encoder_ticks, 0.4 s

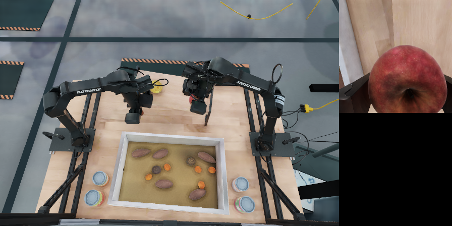R joints -21 108 114 -87 0 -9, 133 -106 232, 5 16 -99, 98 -21 2, 56. L joints 23 93 82 -72 7 24, 100 156 168, -6 -16 -99, 100 -5 -5, 27. Camera -321 7 1013, 45 1 -89, 2 -100 0
1813,3277,3348,1061,2046,1948,56,2313,3111,2987,1233,2124,2324,27

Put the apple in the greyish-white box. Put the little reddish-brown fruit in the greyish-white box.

2053,3292,3283,1057,2107,2141,49,2092,3059,2867,1344,2103,2193,19
